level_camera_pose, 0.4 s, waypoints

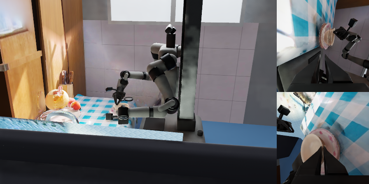R -163 765 1832, -18 68 -71, -51 56 66, 5. L -103 755 1597, -6 41 91, -3 -91 41, 13. Base. Camera 842, 0 34 94, 100 0 0
R459691708482568429449556566005 L474689649494541591497409541013 B500500500

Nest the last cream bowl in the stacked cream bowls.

R460691708482568429449556566000 L474689649494541591497409541014 B499500499
